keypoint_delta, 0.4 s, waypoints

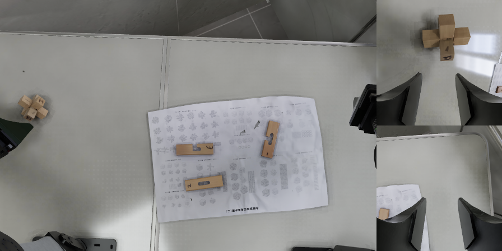R 385 854 196, 9 60 80, 99 0 -11, 47. L -401 971 153, 31 63 71, 74 -63 23, 48. Camera 1028, 0 99 17, 100 0 0

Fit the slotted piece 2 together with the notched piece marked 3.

R492502497480500496490500507 L542477509536490475531473521
